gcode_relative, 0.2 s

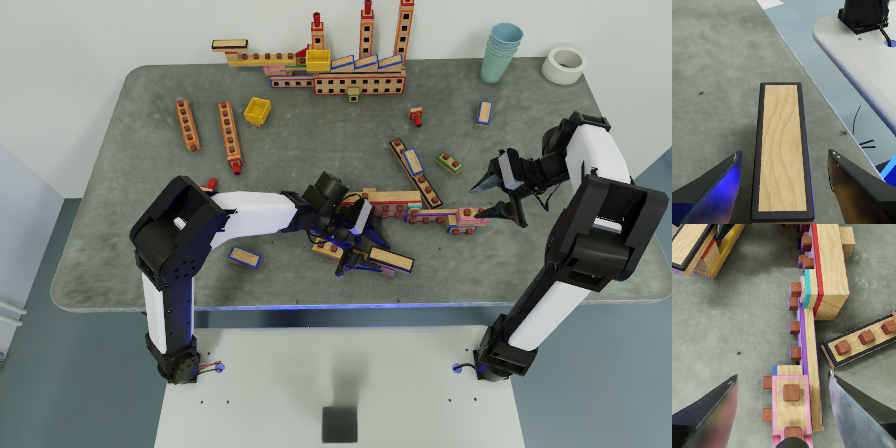R 304 -295 120, 1 65 -76, 100 0 1, 54. L 210 -95 58, -31 -80 -51, -93 36 1, 53. Camera -125 -9 823, 48 1 -88, -1 -100 -1

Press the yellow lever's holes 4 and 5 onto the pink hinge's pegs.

T1 G91 G1 X-5.3 Y27.1 Z-4.0 A-3.4 B0.9 C-1.4 S54.2
T2 G91 G1 X3.9 Y13.3 Z14.9 A0.2 B0.0 C0.5 S53.6
